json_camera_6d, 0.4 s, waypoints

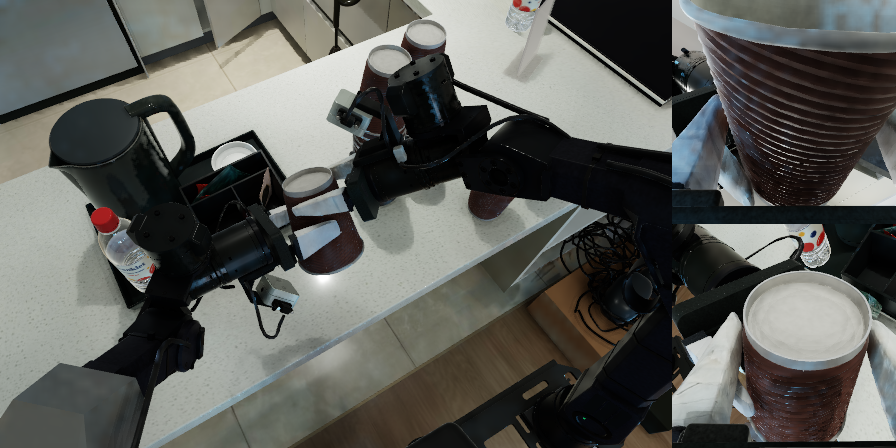R -27 -38 543, -88 25 40, 20 -56 80, 66. L -23 -8 561, 86 -44 25, -42 -35 84, 78. Camera 736, 0 -50 -87
{"right": {"position": [-0.027, -0.038, 0.543], "rotation": [-0.426, -0.787, -0.446, 0.200, -0.563, 0.802], "gripper": 0.066}, "left": {"position": [-0.023, -0.008, 0.561], "rotation": [0.276, 0.828, 0.489, -0.420, -0.353, 0.836], "gripper": 0.078}}

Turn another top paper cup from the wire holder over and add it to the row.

{"right": {"position": [-0.027, -0.038, 0.543], "rotation": [-0.426, -0.787, -0.446, 0.200, -0.563, 0.802], "gripper": 0.062}, "left": {"position": [-0.023, -0.008, 0.561], "rotation": [0.276, 0.827, 0.489, -0.420, -0.354, 0.836], "gripper": 0.071}}
